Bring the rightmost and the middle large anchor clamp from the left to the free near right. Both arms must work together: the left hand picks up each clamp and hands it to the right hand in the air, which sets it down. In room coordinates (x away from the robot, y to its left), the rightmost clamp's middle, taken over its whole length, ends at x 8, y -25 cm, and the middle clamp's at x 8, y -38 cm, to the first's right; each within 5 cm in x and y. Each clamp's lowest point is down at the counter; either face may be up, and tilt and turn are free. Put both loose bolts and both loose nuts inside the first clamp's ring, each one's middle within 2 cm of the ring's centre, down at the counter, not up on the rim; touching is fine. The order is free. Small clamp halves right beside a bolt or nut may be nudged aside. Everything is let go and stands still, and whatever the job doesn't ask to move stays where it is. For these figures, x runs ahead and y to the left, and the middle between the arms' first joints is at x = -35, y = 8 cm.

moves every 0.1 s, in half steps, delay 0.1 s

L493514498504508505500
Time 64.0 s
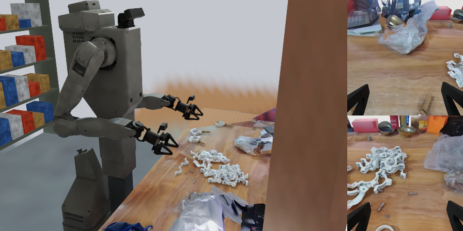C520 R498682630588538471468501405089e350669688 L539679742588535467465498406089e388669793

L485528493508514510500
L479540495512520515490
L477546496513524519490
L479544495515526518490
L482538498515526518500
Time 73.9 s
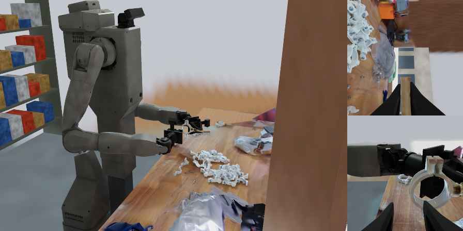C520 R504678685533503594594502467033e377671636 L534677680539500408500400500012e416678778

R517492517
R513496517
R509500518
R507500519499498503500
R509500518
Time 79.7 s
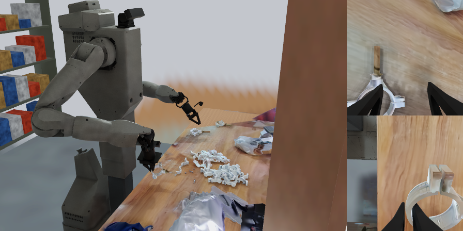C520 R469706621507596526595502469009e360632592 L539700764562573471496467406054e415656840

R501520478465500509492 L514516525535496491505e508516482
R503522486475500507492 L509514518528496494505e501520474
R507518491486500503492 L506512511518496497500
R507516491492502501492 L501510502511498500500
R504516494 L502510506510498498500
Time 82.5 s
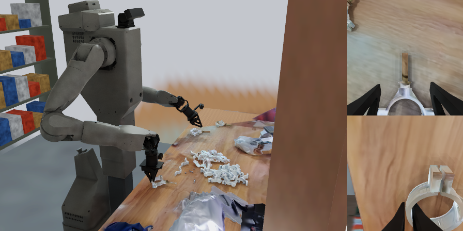C520 R469718616500600500595500468009e366637594 L542704770568573499500499400060e413664828

R496502501500500500515 L538532499500496500491
R498502501500500500513 L536526499502496499494
L519506495
L506496493
R500488500 L509514497497500499491
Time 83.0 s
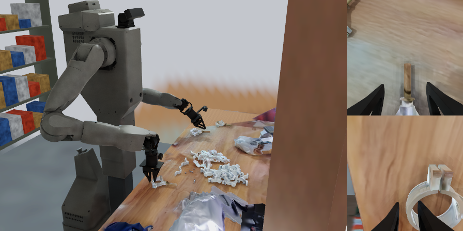C520 R469718616500600500595500468022e366637594 L548709771568573501501501400051e418666826

R499478498 L516524498497500499491
R500476500 L517528500500498500495e506512476
R500478496 L519518499e505514475
R500480496 L516514496
R499482498 L514510497
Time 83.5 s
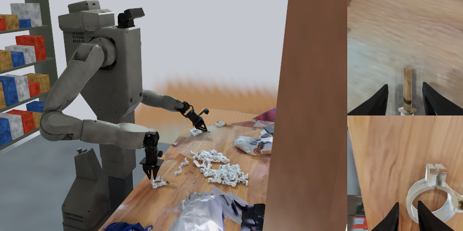C520 R469715617500600500595500469022e366636593 L551714770568573501502500400042e419667823

R499484498 L511510500
R500486496 L510512498
R499486498 L511512496
R501488497 L510508498
R500490496 L506502500500500500460
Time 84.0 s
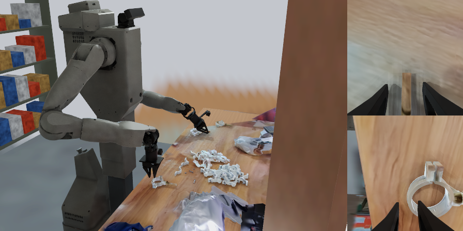C520 R469712617500600500595500469022e366635592 L553717770568573501502500400042e421668822

R500494496 L504498499500500500460
R499496498 L502500499500500500471
R499496498 L501500497499500498488
R499496498 L499500498499500498489
R501496497 L499500498500500500489
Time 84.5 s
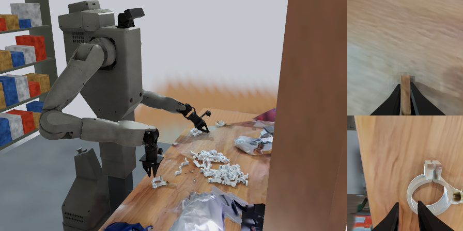C520 R469711617500600500595500468022e366634592 L554717770568573501502499400012e421668822

Le495504491
hold
hold
hold
hold
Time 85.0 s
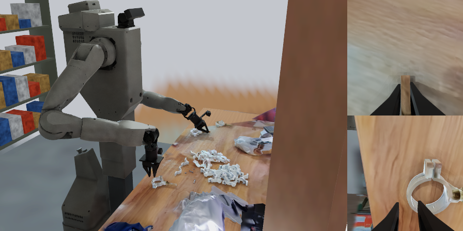C520 R469711617500600500595500468022e366634592 L554717770568573501502500400012e421669821

hold
R503472509507500497500 L499466496494500500490
R507446519515500494500 L497432493490502502490
R518428538522500492500 L492410462477504502490
R525432557528500490500 L486412433469506503490
R530456568527498492505 L482442417472506504490
R530476568521498492505 L481466415478506504490e501512474
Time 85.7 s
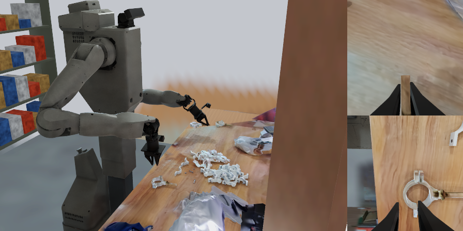C520 R473697624506599516594500467023e365632591 L552701763567574488499485401012e419669819

R530486568519500493500 L485478420480504503490e508510480
R523490545513500495500 L490484450487502500490
R527488543513500495500 L494480455487502500490
R532484552517500494500 L492478443484502502490
R536482563521500492500 L487476424480502503490
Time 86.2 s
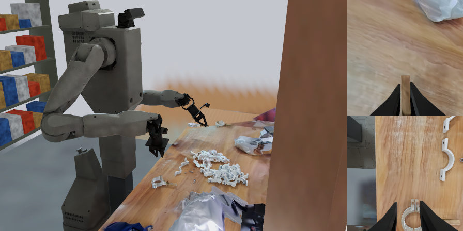C520 R479693637510595529595500468026e368639595 L548697748564573476497472404012e420671814

R524490547515500494500 L491480441485502501490e511506489
R522490541515500494500 L490482444485502501490e513504495
R526488546519500493500 L492480443485504501490
R533484554522502490500 L492474437484502502490
R527490539514502493500 L493478447485502501490
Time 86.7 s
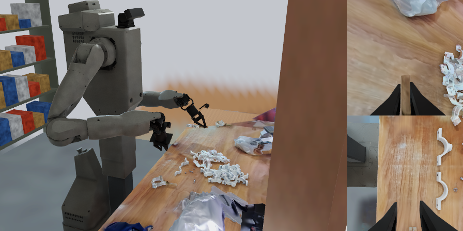C520 R485689649514589543595501468026e371646601 L546693734561571465496459409012e421673808

R520492537515500494500 L488480438484504502490
R522490537519500493500 L489480436480504503490e505506479
R526488542522502492500 L487476426475504503490e507508474
R520492531514502493500 L493482447484502502490
R514496533517500494500 L489484448482502503490
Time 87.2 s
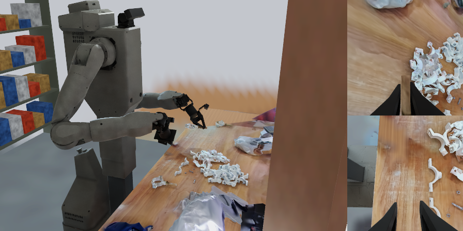C520 R490686658519581556595500467026e374653607 L542689718559566453494445416011e421675802

R520494535522500492500 L487480437474504503490
R521494533522502492500 L490480438474506503490
R522492541526502490505 L486482435470506507490e503504480
R520490542533502490505 L488480432466506506490
R522492537534502489500 L489480436462506506490
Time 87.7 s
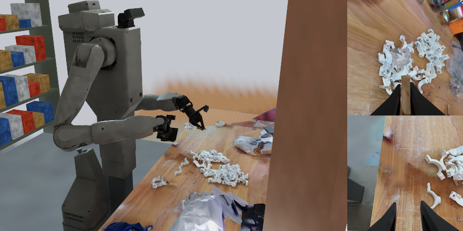C520 R494683666524567570595500468029e374659615 L539684704554556437493428431011e420677796

R520494537534502489500 L489482442460506506490
R519496534534502487500 L488486451460508508490
R518494532536502487500 L490490457462508508490
R516496530536504489500 L493492464464506507490
R516494532534502489500 L493492464462506508490
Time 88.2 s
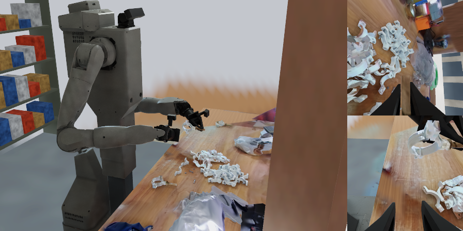C520 R499680674530540586595499467030e374666626 L537680691547533418493409460011e419677791

R516496530533502490500 L491490465465506509490
R514496525527502492500 L493494470470506507490
R511496519523502494500 L497492475476504505490e510502498
R508498516519500495500 L499492479480504503490e514502503
R507498514517502494500 L497492482484504502490
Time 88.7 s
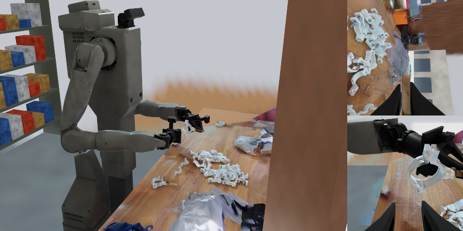C520 R502678680533516593594500467030e375670637 L535678684542512410498401486011e418678787

R509498514515502494500 L499496485486504503490
R507496514515500494500 L497496486484502504490
R507498514516500496500 L496494484484504502490
R507498512511502496500 L498496488488502502490e510500505
R505500507506502498500 L499498492e512500508
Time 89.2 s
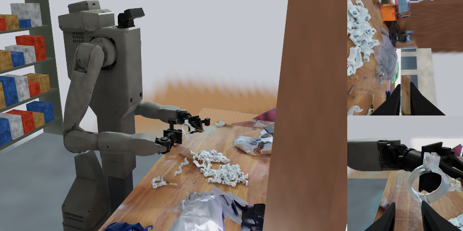C520 R503677682534503594594500466030e377673642 L535677681539501408499400498011e420678787

L499496496
L501496502
L503496503
L503496501
L503496501
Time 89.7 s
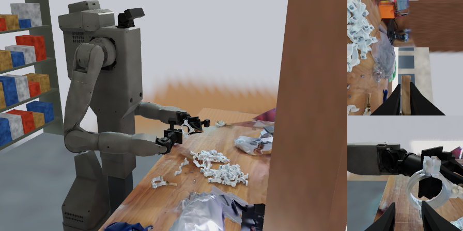C520 R504677683534502594594500466030e377673643 L534677680539500408500400500011e420678787

hold
hold
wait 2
R503498507498496505500
R507496512495494510500
R510496520496494508500
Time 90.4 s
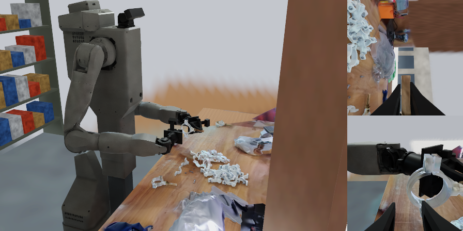C520 R504677684534502594594502466030e377673643 L534677680539500408500400500011e421678787

R510494522
R508496521
R505498519
R506498521
R507498519
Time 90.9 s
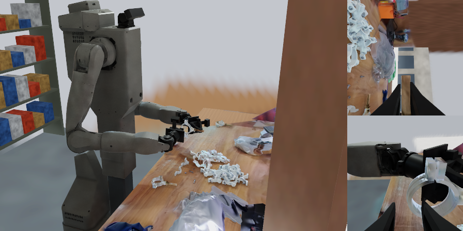C520 R505677688531504595595504468030e380674644 L534677680539500408500400500011e421678787

R509498518
R506498515498500501500
R503498509498500501469
R502498506498500501469
R501498504498500501483
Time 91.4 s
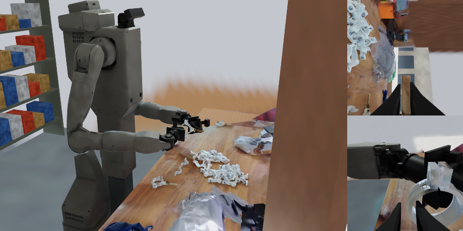C520 R507677690532505595595504468013e381674645 L534677680539499408500400501011e421678787

R500498504500498500492
R500498504500498500492
R500498504499498498492
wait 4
L500502500500500500515
L500502500500500500515
L500502500502500499513
R502500495
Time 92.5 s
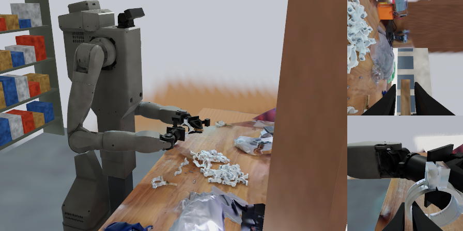C520 R506677691531505595595504469009e381674645 L535676680539499408500400501023e421678787

R502498495
R502498495
R502500495
R489502470496500501492 L497494510
R477506444493500503492 L494488517
R478506446491500503492 L494488517
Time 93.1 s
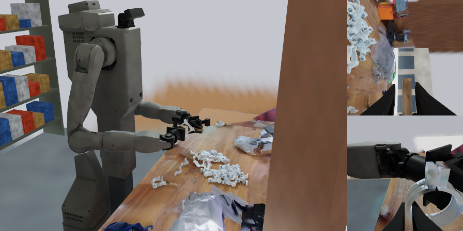C520 R506676689531506595595504469008e381674644 L534675680539499408499400500024e421678788

R472514442487500505492 L493492522500500500506
R468514442485500506492 L495490525501502502506
R462516433481498507492 L494486530e501494536
R471514451485498506492 L498486522e504496533
R472514448485500506492 L500488523
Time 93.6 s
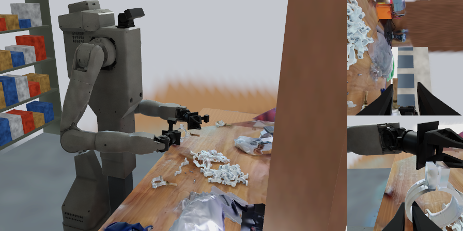C520 R500679674531517594595503468008e375669634 L534671686538499408499400501029e420677792

R468514443485500506492 L503486526
R463516435483498506492 L503482531
R472516448487498505492 L501486521
R474512448485500506492 L500488523500500500508e506494532
R470512443483500506492 L502486527500500500508e508492538
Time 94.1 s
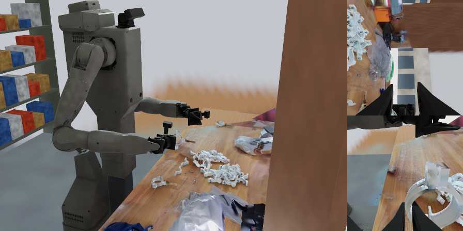C520 R493682661530529591595503468008e369664625 L535668692539499408499400501031e420676797

R462516433481498507492 L502484533500500500505
R472514447487498505492 L502490523
R474512448487500505492 L501490521
R468514443485500506492 L501486525
R460518434481498507492 L501480532e508490540
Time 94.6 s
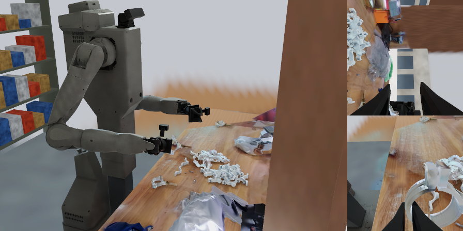C520 R488684649529540587594503467008e365658617 L535664697539499408500400501036e421675803

R470514449485498506492 L503488526e510490539
R474510448487500505492 L503490525502500499508
R471512440485500506492e480458456 L503486526502500499508
R462518431482498509492e476448451 L503480531
R469514445486498507492 L501486521
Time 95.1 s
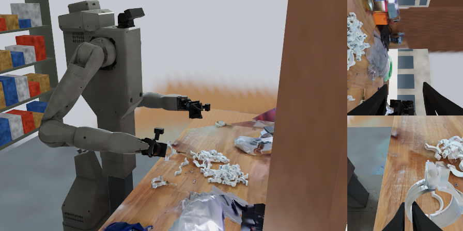C520 R480687636526551582595503468008e360651611 L537660704539499408499400501043e423673810

R475510445487500505492 L502486529500500500506e507488536
R472512442484500504492 L501480538501500502506e509484546
R462518433481500507492 L502474546
R470514447486500507492 L504482535
R473510446487498505492e486458469 L500494511
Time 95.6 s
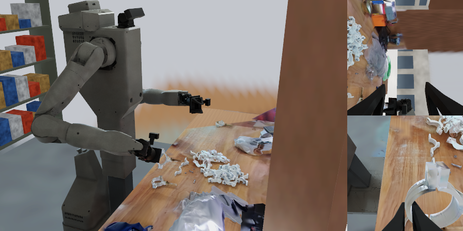C520 R474689621524562574594502467008e355642603 L538655713539499408499400500049e424670817

R470512441485498506492e486454467 L495504498
R463516428479500508492 L495502498e508494516
R473512444483500506492 Le509492518
R476514451485500506492
R471522445481500507492
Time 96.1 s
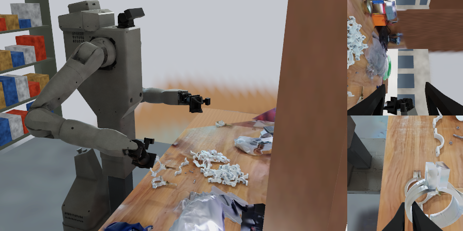C520 R467692608521572566595502468008e352633597 L537655713538500408500400500049e425669820

R464524432476500509492
R474516452483500506492
R481520454479498506492
R479534448469498509492
R477542451460498513492
